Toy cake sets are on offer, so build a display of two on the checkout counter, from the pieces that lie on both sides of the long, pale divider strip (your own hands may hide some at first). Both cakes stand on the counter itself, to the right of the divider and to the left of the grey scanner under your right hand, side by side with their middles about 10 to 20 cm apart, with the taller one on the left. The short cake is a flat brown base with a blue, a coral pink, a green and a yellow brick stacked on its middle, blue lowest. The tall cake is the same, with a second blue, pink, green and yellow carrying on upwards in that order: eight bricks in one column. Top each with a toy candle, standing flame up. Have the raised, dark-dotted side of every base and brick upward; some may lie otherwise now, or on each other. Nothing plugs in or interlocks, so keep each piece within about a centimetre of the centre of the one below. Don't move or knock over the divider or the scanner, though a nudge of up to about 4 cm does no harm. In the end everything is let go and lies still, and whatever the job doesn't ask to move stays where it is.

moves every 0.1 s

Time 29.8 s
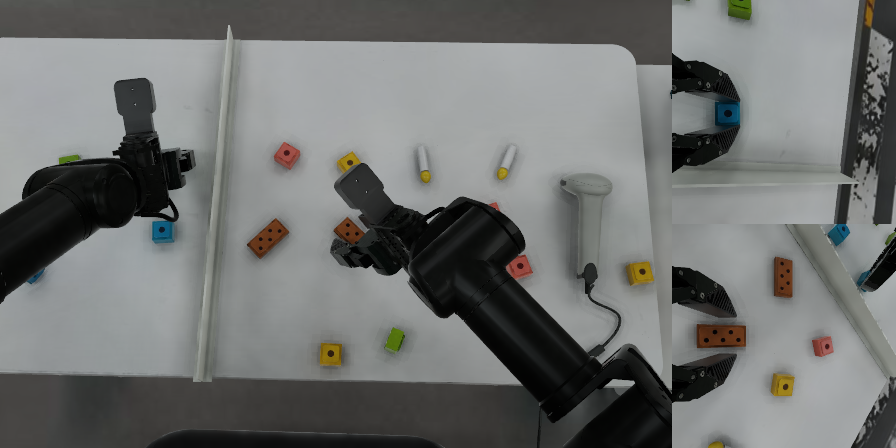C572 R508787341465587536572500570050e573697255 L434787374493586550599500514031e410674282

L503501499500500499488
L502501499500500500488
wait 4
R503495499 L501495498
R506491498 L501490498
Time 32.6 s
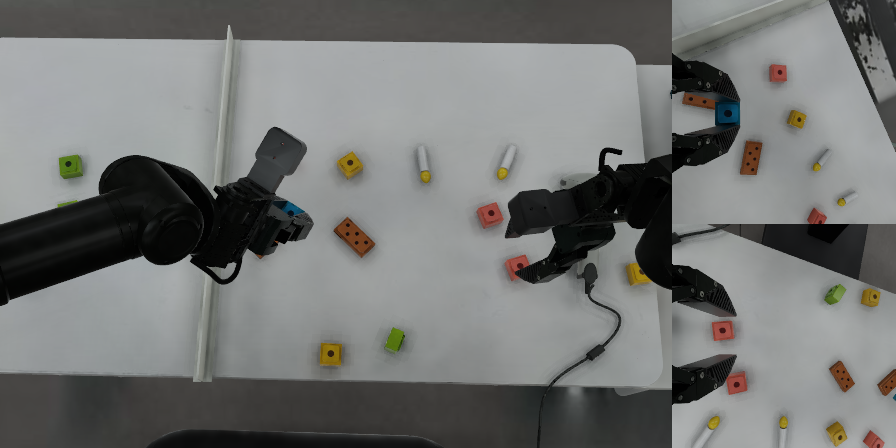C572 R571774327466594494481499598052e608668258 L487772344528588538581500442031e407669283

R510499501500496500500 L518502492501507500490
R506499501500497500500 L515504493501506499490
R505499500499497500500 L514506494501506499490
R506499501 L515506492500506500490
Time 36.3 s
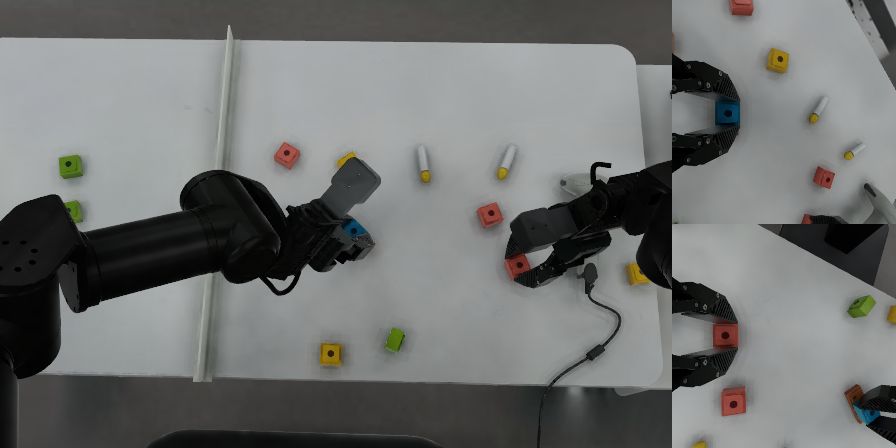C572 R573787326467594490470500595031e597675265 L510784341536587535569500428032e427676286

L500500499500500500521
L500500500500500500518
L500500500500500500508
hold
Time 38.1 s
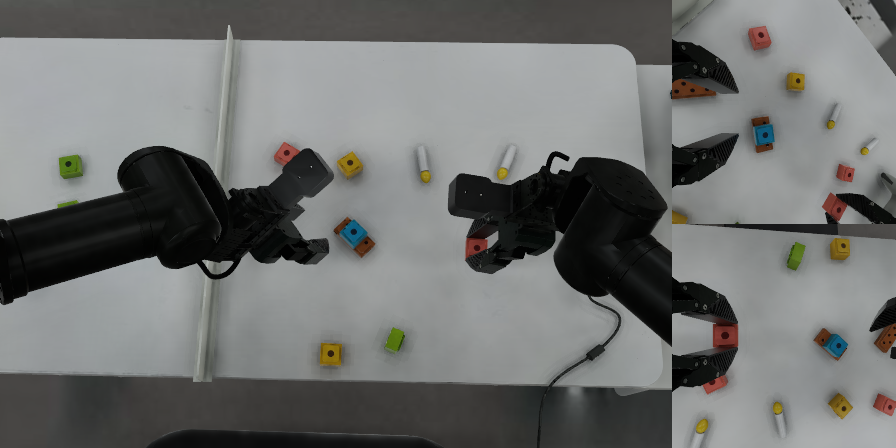C572 R553776331472596504513500599031e602674259 L491776340537589527557502418055e410667286

R464494504501517501490 L464495501499508503500
R464495505501517501490 L465496500499508503500
R466495504500517501490 L464496502499508503500
R465495504500517502490 L465496501499508503500
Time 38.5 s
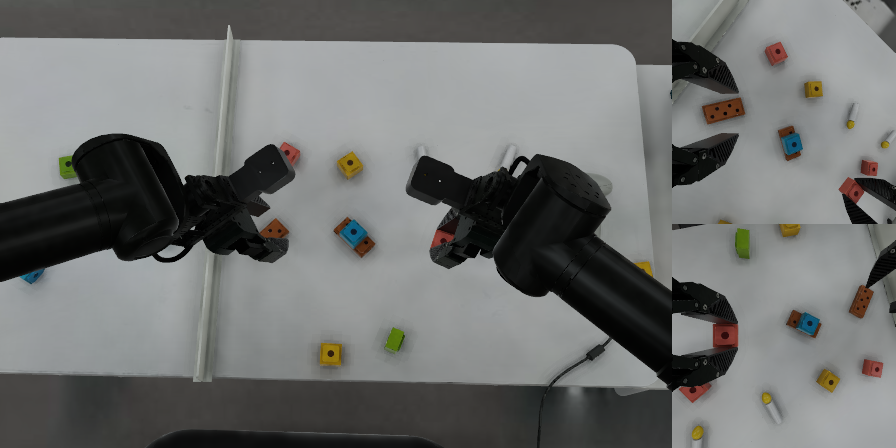C572 R541774333474596512539499592031e595680261 L477775340536591521546502411055e403661285

R465496505501517503490 L465496502500508503500
R467497504501515503490 L465497501499508502500
R470497502500514503490 L464498501499508502500
R478498502500511502490 L463498503499508503500
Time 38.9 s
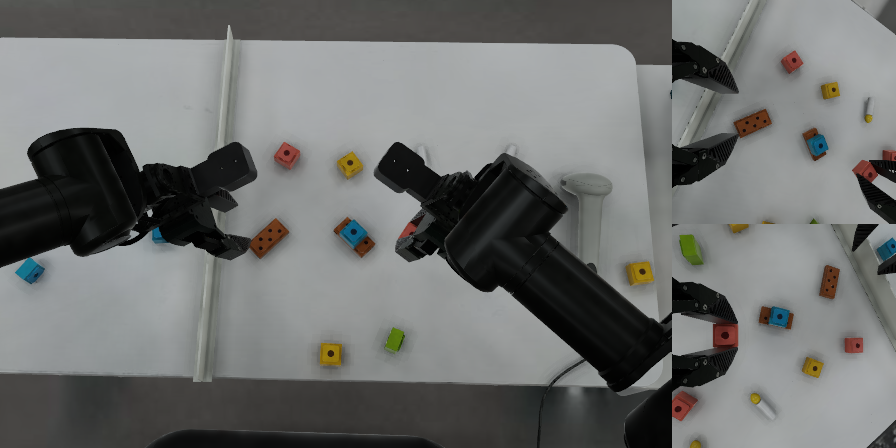C572 R530773335476595519558499582031e585687261 L464774340536592515534502406055e397657283

R482499502500507502490 L463498502499508503500e487497491
R487499502500506502490 L463498503499508502500e487498490
R488500501500506502490e485511494 L465499501499507501500
R489500501500506502490e486511494 L464499502499508501500
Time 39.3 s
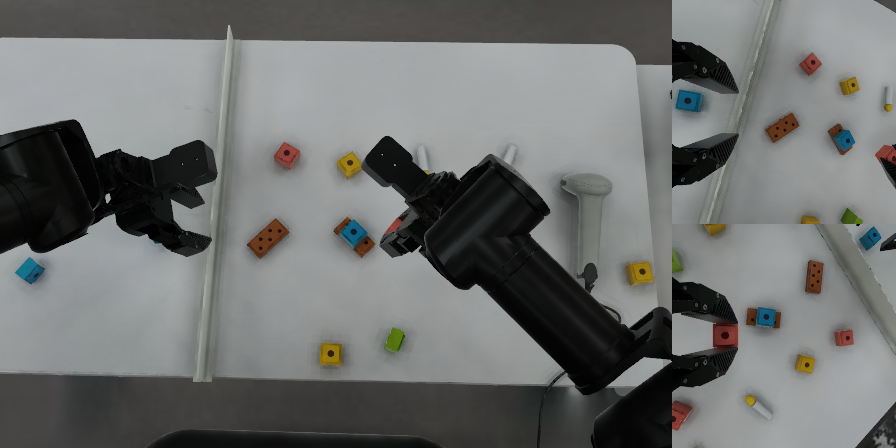C572 R525773337476595522565499576031e579691260 L450773341536593509521501402055e393656280

R488500499500505502490 L465499502499507501500
R493500500500503501490 L475500503500504502500
R494500500500502501490 L480500501500503501500
R495500501500503501490 L482499501499504500500
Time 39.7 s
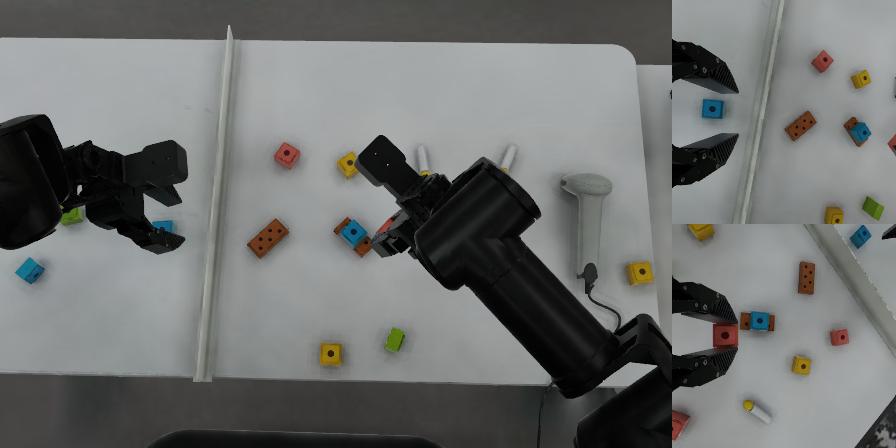C572 R522772337476594523568499573031e576693259 L441773342535593505513501401055e391655279

R495500501 L479500502499503501500
R496500501500502500490 L484500502500503501500
R498500501 L489499501
R497501500 L490499501500501501500
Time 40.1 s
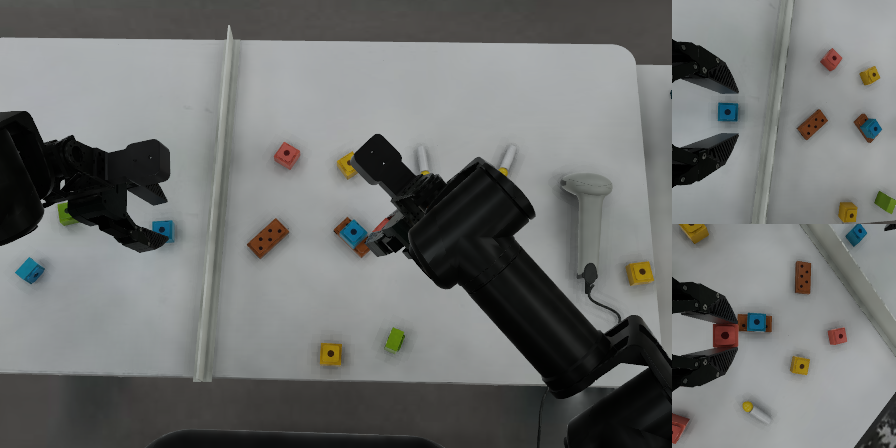C572 R521772337477594523570499572031e574694259 L436773342535594503509500400055e391655278

R498501501500501501490 L490499502
R497500501501502501490 L490500502500501500500
R497500501 L490500501499502500500
R495500500e501498503 L489500500
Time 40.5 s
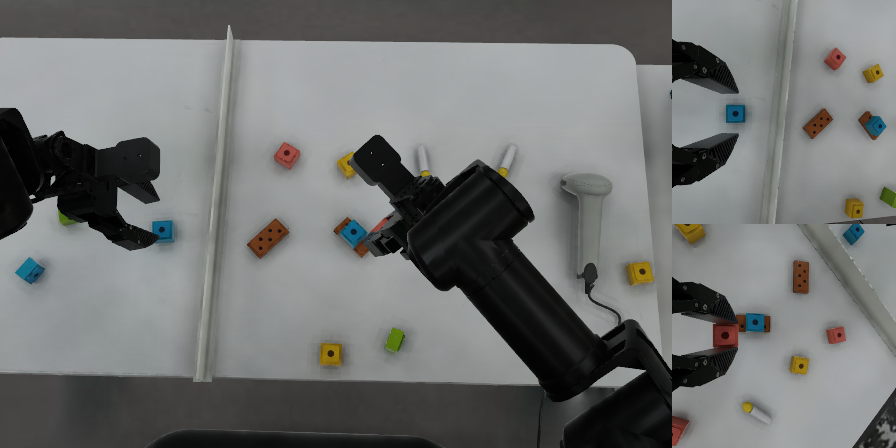C572 R520773337476594524571500570031e573695259 L433773343535594502506500400055e391655278

R497500501500501501490e502497504 L493500500500501501500
R501499503 L497500500
R501499503
R500499502
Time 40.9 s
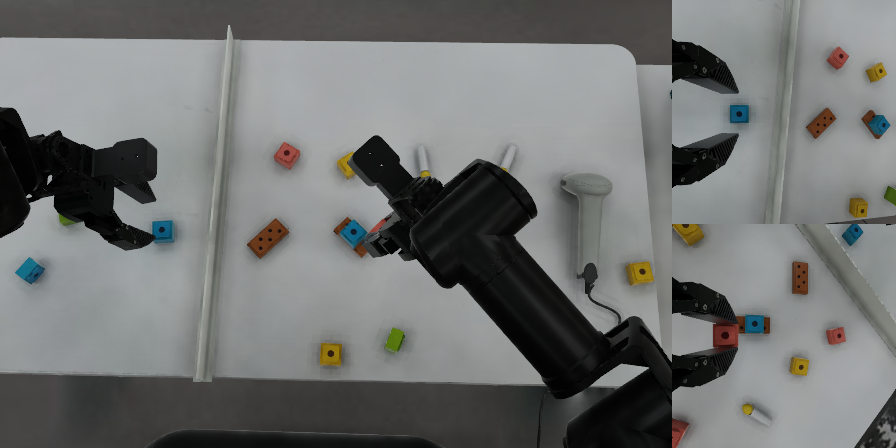C572 R520773337476594524571500570031e574694259 L432773342534594502505500400055e391655278

R500499502
hold
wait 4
R494502502 L500505500
R488504503 L501510500
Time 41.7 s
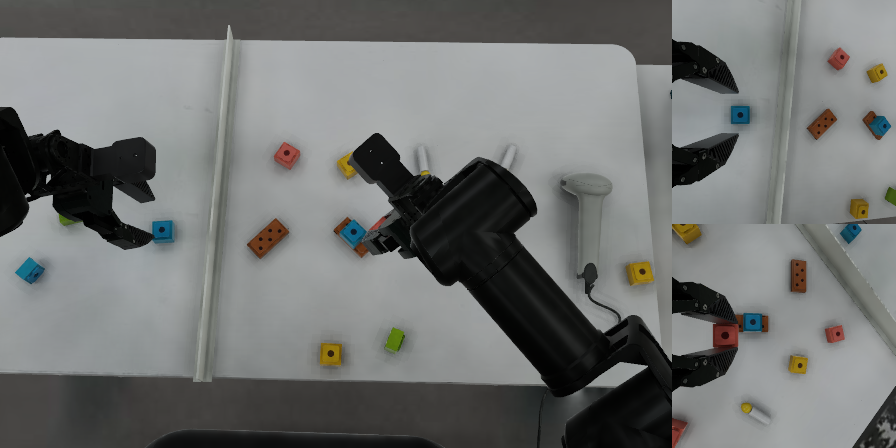C572 R519773338476594525572500570031e573694260 L431774343534594502505500400055e391656278

R481505504 L504517499
R479507504 L506522499500499499500
R481508504 L505522499
R484509503 L505520499
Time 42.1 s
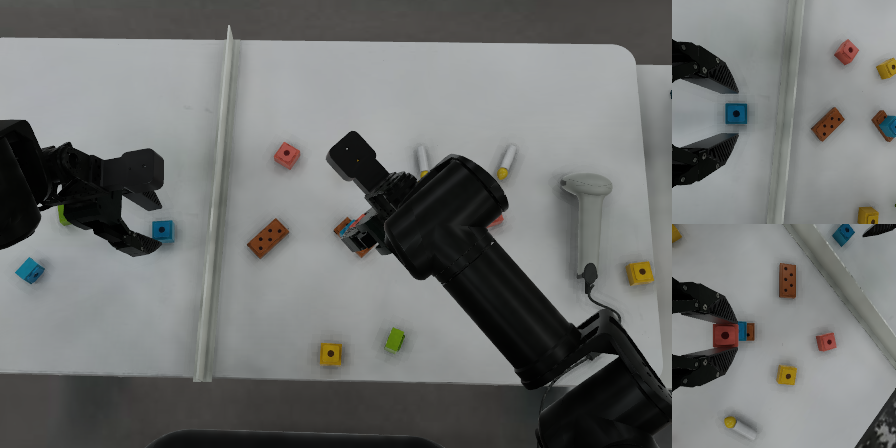C572 R512776340476594525572500570031e567694262 L432782342534594502506500400055e395661279

R490509502 L505516501
R492508501e496496507 L505513500
R495507500e500495507 L503509501
R500505501 L504507501
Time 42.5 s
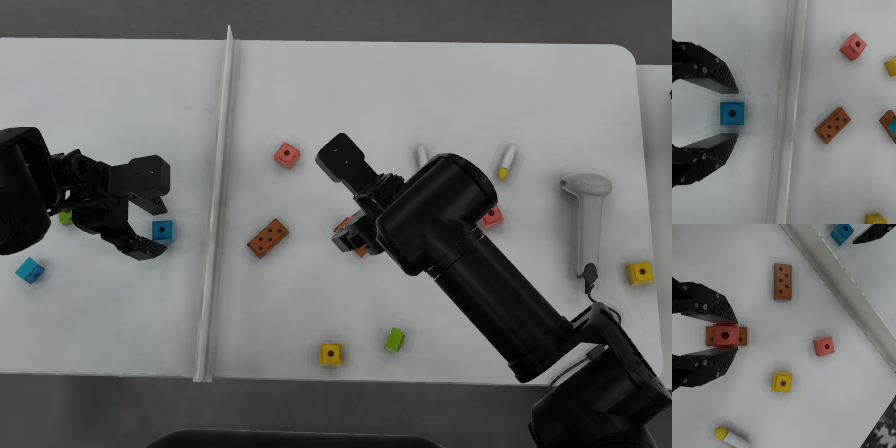C572 R509779341476594525572500570031e565694264 L433787342534594502506500400055e398664280

R501504500 L503503501500499500464
L503501500500499500464
L503500500500500500471
L502500501500500499487
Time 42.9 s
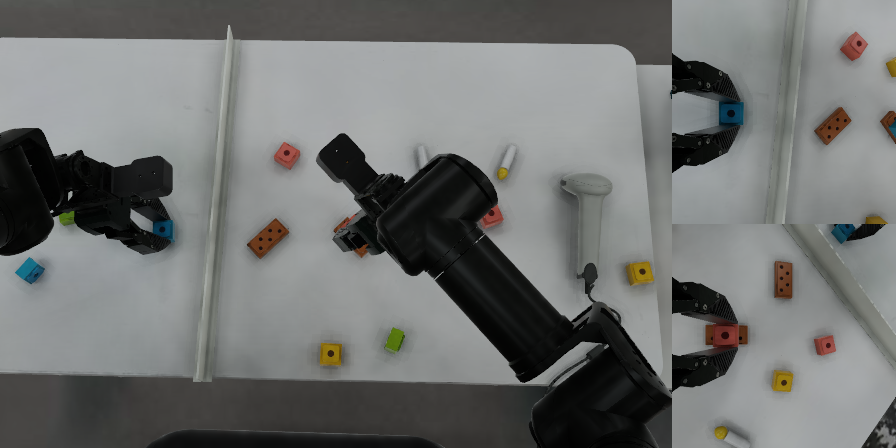C572 R509779341476594525572500570031e565693264 L433787342534594502506500400031e398665280

L502500501500500499488
L502500500500500500488
L503500500
R500500499500500500522
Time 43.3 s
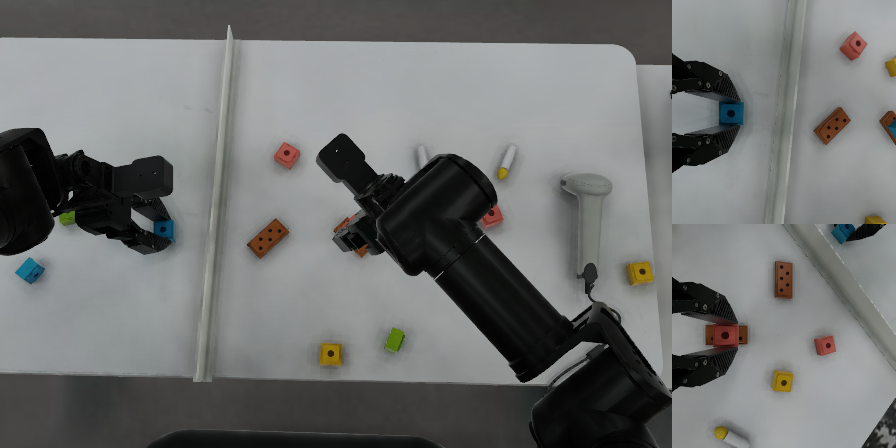C572 R509779341476594525572500570032e565693264 L434787342534594502506500400031e399665280

R500500499500500500522
R500500499500500500518
R500500500500500500508
hold
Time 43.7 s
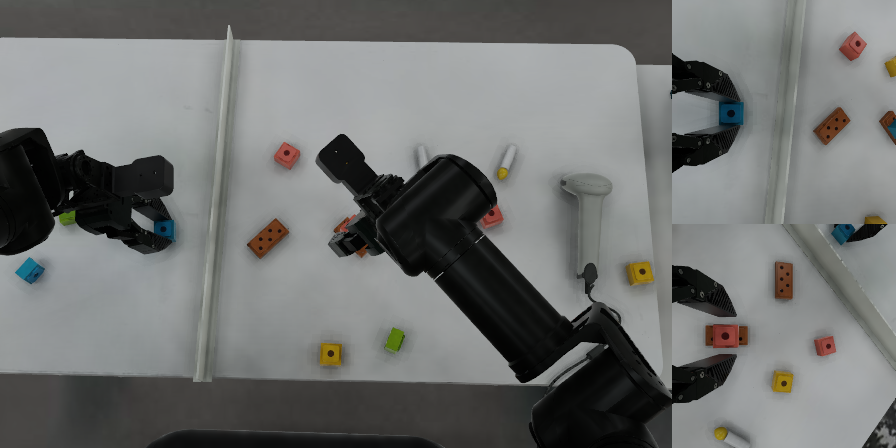C572 R509779341476594525572500570051e565694264 L434787342534594502506500400031e399665280

hold
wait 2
L499495500
L499490500
R501495499 L498481500500498500490
